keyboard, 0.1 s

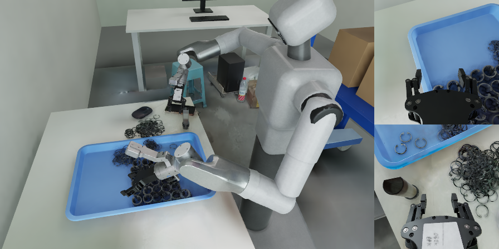R -59 730 1050, -19 74 -65, -96 -2 27, 46. L -199 695 554, -82 56 8, 13 4 99, 70. Camera 815, 0 62 79, 100 0 0

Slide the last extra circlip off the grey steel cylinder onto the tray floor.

R> d9 f1 s1 k1 e2 j1
